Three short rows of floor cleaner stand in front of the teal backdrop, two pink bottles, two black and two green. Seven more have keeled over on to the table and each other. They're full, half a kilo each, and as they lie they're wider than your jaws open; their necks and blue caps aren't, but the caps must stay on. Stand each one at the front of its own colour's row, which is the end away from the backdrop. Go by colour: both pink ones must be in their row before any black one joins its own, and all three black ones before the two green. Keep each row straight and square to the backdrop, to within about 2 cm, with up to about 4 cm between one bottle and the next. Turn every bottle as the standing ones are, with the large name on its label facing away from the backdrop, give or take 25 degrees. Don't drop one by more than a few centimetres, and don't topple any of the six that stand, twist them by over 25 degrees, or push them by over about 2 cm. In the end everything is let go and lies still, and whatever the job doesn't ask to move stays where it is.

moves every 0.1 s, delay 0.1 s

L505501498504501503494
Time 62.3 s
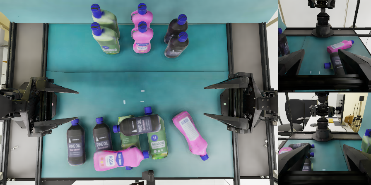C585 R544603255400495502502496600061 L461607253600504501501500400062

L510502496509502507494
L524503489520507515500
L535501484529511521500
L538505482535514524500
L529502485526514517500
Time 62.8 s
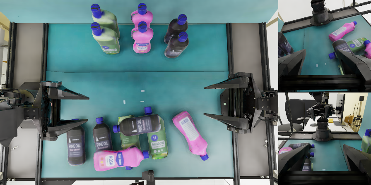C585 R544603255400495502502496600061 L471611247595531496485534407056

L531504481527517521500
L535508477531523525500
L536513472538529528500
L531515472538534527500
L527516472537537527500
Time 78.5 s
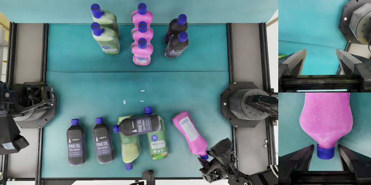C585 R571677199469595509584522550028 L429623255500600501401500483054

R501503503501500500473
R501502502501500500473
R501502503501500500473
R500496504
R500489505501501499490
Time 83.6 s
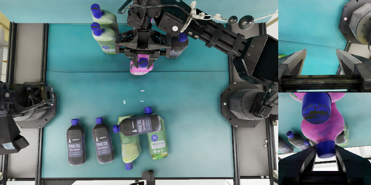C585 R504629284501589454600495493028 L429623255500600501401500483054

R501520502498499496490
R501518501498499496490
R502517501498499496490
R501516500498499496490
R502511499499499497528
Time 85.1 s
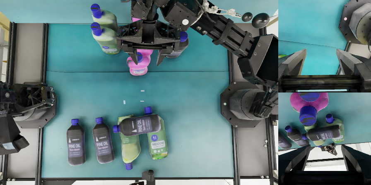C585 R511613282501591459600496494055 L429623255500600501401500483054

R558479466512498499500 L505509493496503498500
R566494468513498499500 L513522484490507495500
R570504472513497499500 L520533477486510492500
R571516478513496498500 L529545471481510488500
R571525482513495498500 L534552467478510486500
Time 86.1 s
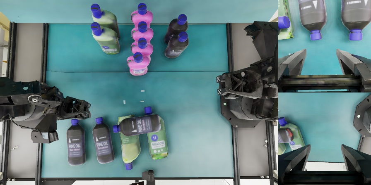C585 R570616262495600495600505504055 L452657239531587462405530492054

R523530501505497495500 L511525504497491496500
R510521503503498494500 L504512503498494499500
R503516503501498494500 L501505501499497500500
R499513503500498493500 L499502500
R499513503500499493500 L498501500
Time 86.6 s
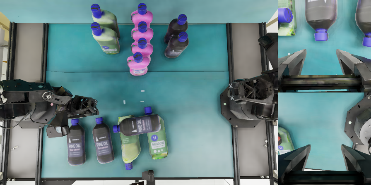C585 R576620262493600499600507506055 L455663241537585463407533484054

R498513503500500493500 L497501499
R498512503500500493500 L498501499
R499509502500500495500
R499506501500500497500
R499503500
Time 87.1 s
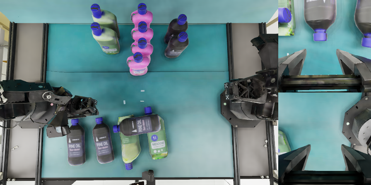C585 R576623263499600499600501507055 L454664240536585462407532484054

hold
hold
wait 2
L502503499
L504506497
L508517492
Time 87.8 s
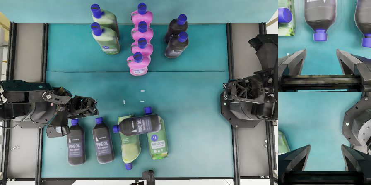C585 R576623263499600499600501507055 L455664240537585463407533483054

L511525487500501502500
L512530485
L513530485
L512522489
L509514491
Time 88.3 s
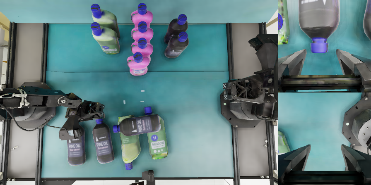C585 R576623263499600499600501507055 L459676235535586463406531484054

L507506495
L505501497
L503500498501501500460
L502501498501502500460
L503500498501501500460
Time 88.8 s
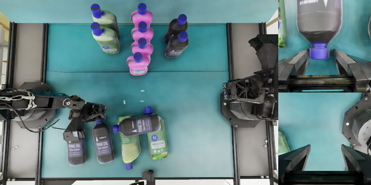C585 R576623263499600499600501507055 L460678235535586463407531483028

L502499497500501500473
L502499498500501500473
L501500498500501500473
L501494498504501501490
L501488498508500501490
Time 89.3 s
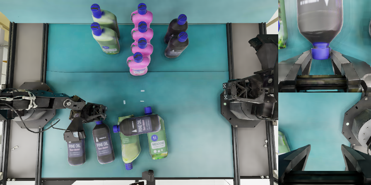C585 R576623263499600499600501507055 L461678235534587464406530483028

L501478496513502502490
L504473498516503500490
L504467498521505500490
L505470500520504499490
L505462496528506502490
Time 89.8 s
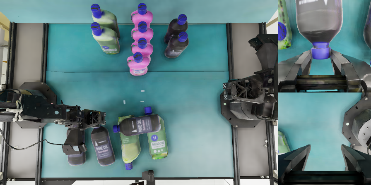C585 R576623263499600499600501507055 L460669232528595484404526489028

L507464497526504501490
L507449495537504502490
L508442490549504505490
L509438483559504508490
L510441482556503508490
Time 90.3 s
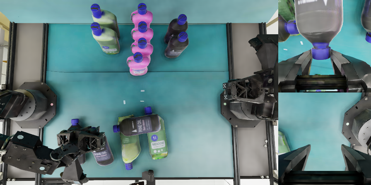C585 R576623263499600499600501507055 L461650227518590540402517506028

L509443483551501507490
L509438491539500505490
L510431496530500503490
L517427506519500499490
L522428513512500497490
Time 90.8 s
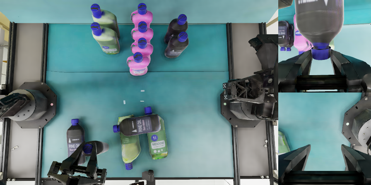C585 R576623263499600499600501507055 L465626222511555583401497515028

L535441525507502496490
L545452535505502496490
L557467543502503495490
L564476548501503494490
L567482550501504495490
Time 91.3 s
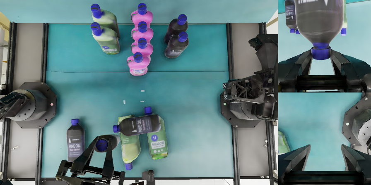C585 R576623263499600499600501507055 L484612233516551585402495522028

L568483551501505495490
L567483550501505494490
L566484549502506494490
L563488550502506494490
L561493551502506494490
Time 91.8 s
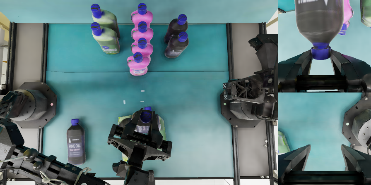C585 R576623263499600499600501507055 L514615252524552582405495531028

L554500555502505494490
L549504559502505494490
L541507563502505494490
L537509566502504495490
L530503560502503494490
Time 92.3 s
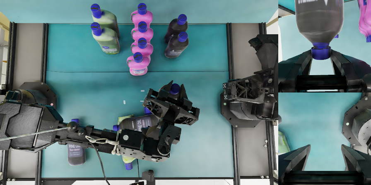C585 R576623263499600499600501507055 L535628274531552580408495539028

L525499554502503494490
L518490538502502494490
L513483525502502494490
L508476514503501494490
L504473508503501495490
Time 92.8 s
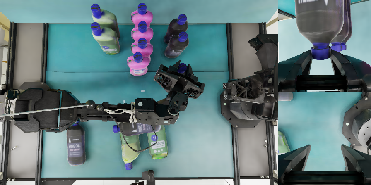C585 R576623263499600499600501507055 L542637288533553579409496541028

L502472506503501495490
L502473506502501495490
L502473506502500495490
L501472506502500495490
L500475505502500495490
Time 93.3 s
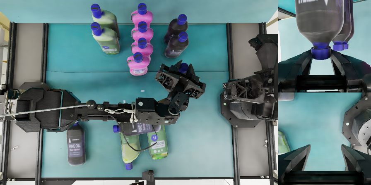C585 R576623263499600499600501507055 L542635288534552578409497541028

L499480506502500497490
L499481504502500497490
L498484503
L499487502
L500492500
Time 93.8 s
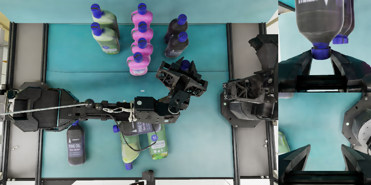C585 R576623263499600499600501507055 L542630290535549580409499541028

hold
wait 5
L500503501501499500490
L500506504502498500490
L500514511507496500490
L501521517510494499490
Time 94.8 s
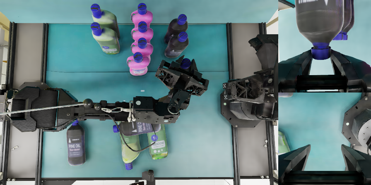C585 R576623263499600499600501507055 L542628291535546582408500539028

L501532519511493501490
L500540519510493503490
L500539514507495504490
L500533509505497503490
L500527504503499503490
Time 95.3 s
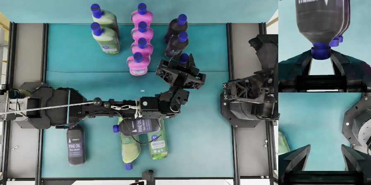C585 R576623263499600499600501507055 L542636298529535589405498532028

L500525502501500503490
L499525501501500505490
L499525500500499505490
L498525501500499505490
L499524500500500505490
L499512499500500503528
L499501499500500501528
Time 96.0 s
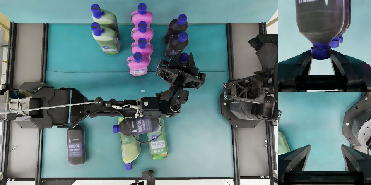C585 R576623263499600499600501507055 L543636298529533590405498532032

L499500499500500501523
L499502499499500501506
L497497496
L496491491
L486481480495499502500
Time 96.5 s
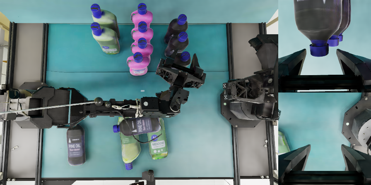C585 R576623263499600499600501507055 L542633298529533590405498531055

L477476469492500503500
L460479459487500505500
L446486454482500508500
R494499501500496500500 L435495456479499509500
R487499501501493501500 L429500458477498509500
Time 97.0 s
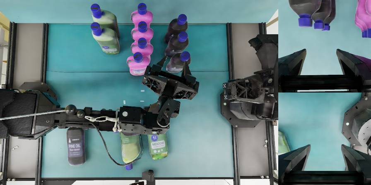C585 R576623263500600499600500507055 L525620283526550582405500530055

R467496500502484502500 L426506460476497509500
R451493500502477503500 L424509463476497510500
R435494497503470505500 L423512463476497510500
R427497495503468505500 L422515464476497510500
R423501490504466505500 L422518466476497510500
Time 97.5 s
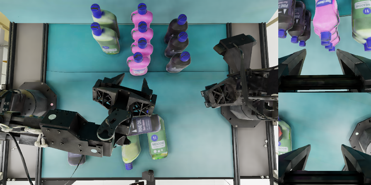C585 R554623262497600501591502542055 L492616268519577561403503525055

R423504487504466506500 L422519467477497510500
R424508482504466506500 L421521469476496511500
R425511479504467506500 L420523471476495511500
R428515475504467506500 L420524473475494511500
R430517472504467506500 L420525476475492511500
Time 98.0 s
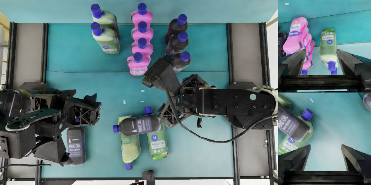C585 R522630254491600504557502582055 L457616257511594532402506518055

R434521468505468506500 L427525480476490510500
R436522465504468507500 L434525482477489509500
R440524461504468507500 L452523485482490509500
R442526460504469507500 L469520488486492509500
R451524461504472507500 L485518491491496509500
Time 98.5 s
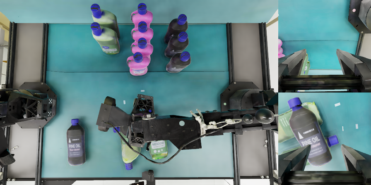C585 R495647239485599505510497599055 L430619252507600506400507502055

R457520463503475507500 L494517493494499509500
R469510473502482506500 L499516493496500508500
R478501481501489506500 L501515493497501508500
R486491491500495505500 L501515493497501508500
R491486496499497505500 L502515493497501508500
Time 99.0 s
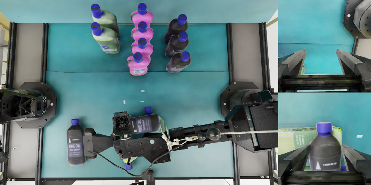C585 R484658228481598504485493599055 L429620252506600504400506500055

R495483497499499504500 L502512495498501506500
R495483499499499504500 L501508497498500504500
R496483499499499504500 L500504498
R496482498499499505500
R497484499499500504500
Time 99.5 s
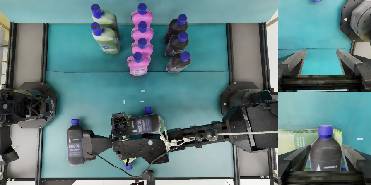C585 R483658228480598504484492598055 L429623250500600501400500501055

R497484499499500504500
R498487499
R499493500
R500496500
hold
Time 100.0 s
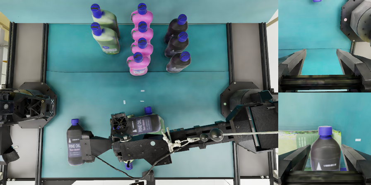C585 R482654228477597504484493598055 L429623250500600501400500501055

hold
hold
hold
R499506500
R498510500500500498500
R497526500500500497500
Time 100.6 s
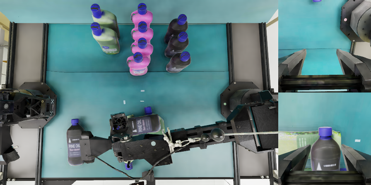C585 R482654228476597503484493598055 L429623250500600501400500500055

R495540502500501496500
R494551503500501495500
R496555503501501495500
R497544505501501496500
R499535505501501497500
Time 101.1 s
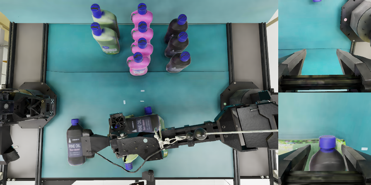C585 R479667227478598503484494598055 L429623250500600501400500500055

R502525504500501497500
R504520505501501496500
R504517505501501496460
R504516504501501497460
R503514504500501497460
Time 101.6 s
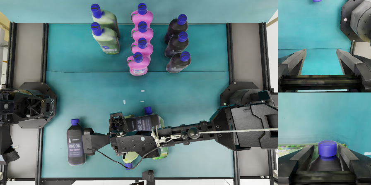C585 R478670228478597503484493598028 L429623250500600501400500500055

R504515503500501497473
R504514502501501497473
R504513502501501497473
R505507502501501497490
R507502502500501497490
R510484503500502497490
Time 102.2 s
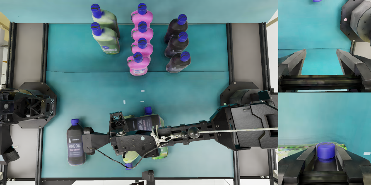C585 R479670228478598503485494599028 L429623250500600501400500500055

R514466502500502498490
R521443503499503499490
R524422504499503503490
R533417505498503508490
R541422505497503512490
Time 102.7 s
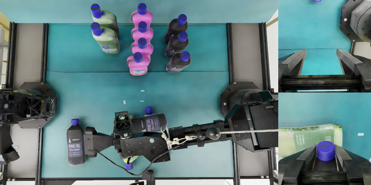C585 R489651229482598503488495599028 L429623250500600501400500500055

R550433507495502522490
R555441506494501531490
R555449508495502539490
R553454510496503543490
R544463517499512539490
